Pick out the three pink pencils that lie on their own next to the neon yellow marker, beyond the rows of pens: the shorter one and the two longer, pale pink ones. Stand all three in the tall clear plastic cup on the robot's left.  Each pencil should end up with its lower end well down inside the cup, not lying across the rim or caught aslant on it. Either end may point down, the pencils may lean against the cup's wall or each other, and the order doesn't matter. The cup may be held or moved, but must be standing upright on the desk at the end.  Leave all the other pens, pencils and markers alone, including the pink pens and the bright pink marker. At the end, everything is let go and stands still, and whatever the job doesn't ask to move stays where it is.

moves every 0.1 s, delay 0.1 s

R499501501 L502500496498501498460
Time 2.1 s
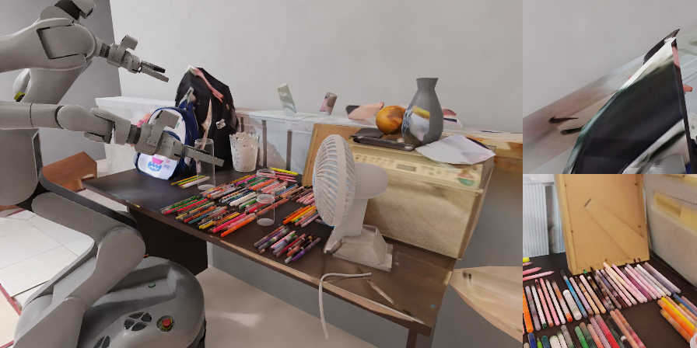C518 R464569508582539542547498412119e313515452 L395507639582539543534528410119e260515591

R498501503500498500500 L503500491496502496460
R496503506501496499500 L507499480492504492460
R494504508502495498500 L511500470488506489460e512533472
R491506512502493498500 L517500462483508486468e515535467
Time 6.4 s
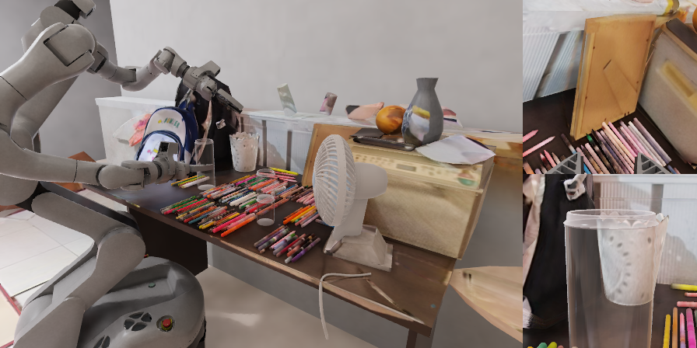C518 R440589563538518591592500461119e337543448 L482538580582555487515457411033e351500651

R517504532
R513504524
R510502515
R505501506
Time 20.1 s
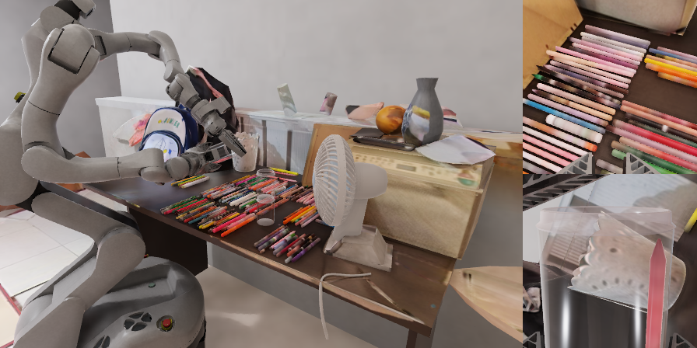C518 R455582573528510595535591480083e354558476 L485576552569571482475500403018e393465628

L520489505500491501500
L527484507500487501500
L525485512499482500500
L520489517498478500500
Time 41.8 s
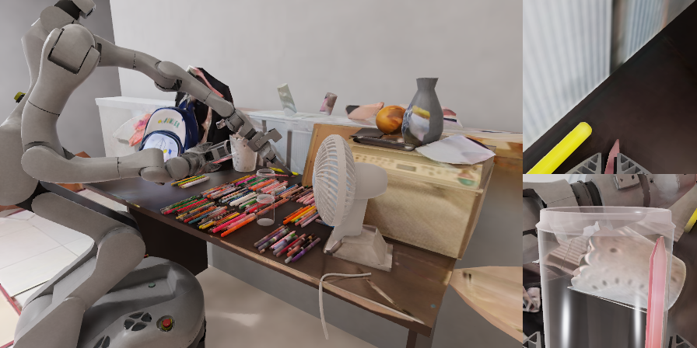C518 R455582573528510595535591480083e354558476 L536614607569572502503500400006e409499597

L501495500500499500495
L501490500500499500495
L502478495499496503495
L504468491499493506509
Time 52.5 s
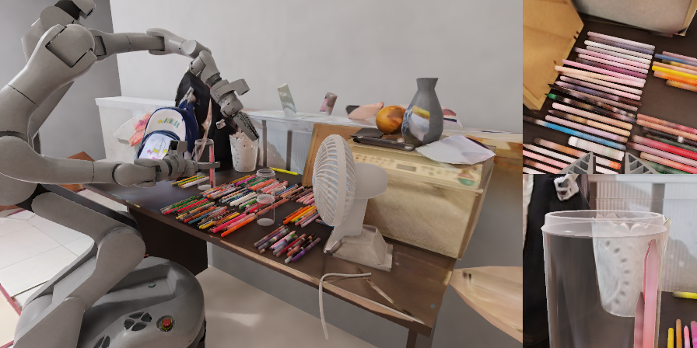C518 R445589569539517591592500461119e342547449 L496563559557579479464501407017e390461630

R483495465
R487497474
R490498483
R495499491
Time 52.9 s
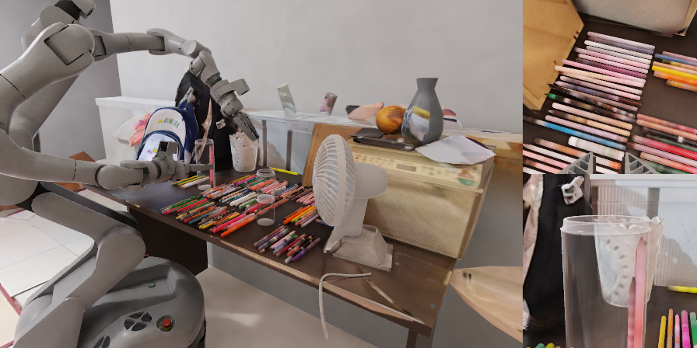C518 R439587558539517591592500461119e337541443 L496563559557579479464501407017e390461630

R498499496
R500499498
R500500498
R500500497
R500500497
hold
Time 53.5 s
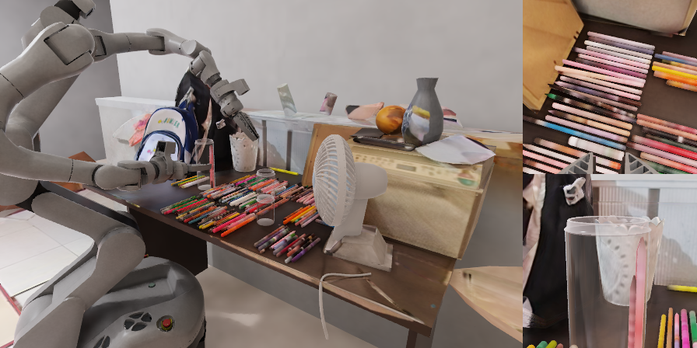C518 R439587557538517591592500461119e337539442 L496563559557579479464501407017e390461630

hold
hold
hold
hold
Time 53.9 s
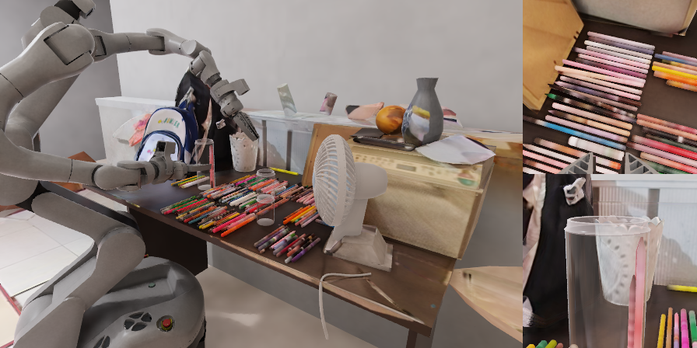C518 R439587556538517591592500461119e337539442 L496563559557579479464501407017e390461630

hold
hold
hold
hold
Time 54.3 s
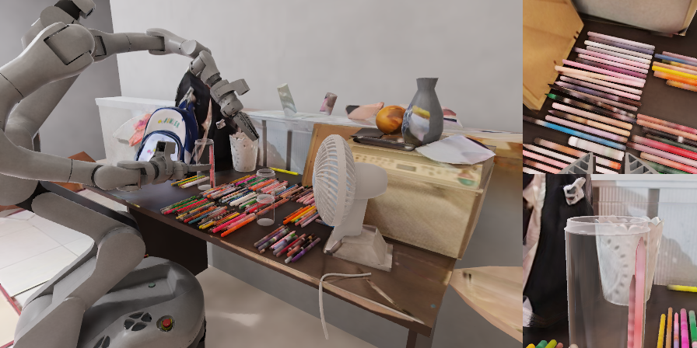C518 R439587556538517591592500461119e337539442 L496563559557579479464501407017e390461630

hold
hold
hold
hold
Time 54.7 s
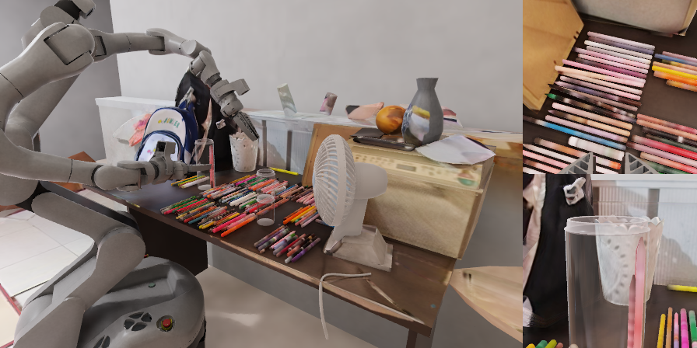C518 R439587556538517591592500461119e337539442 L496563559557579479464501407017e390461630

done
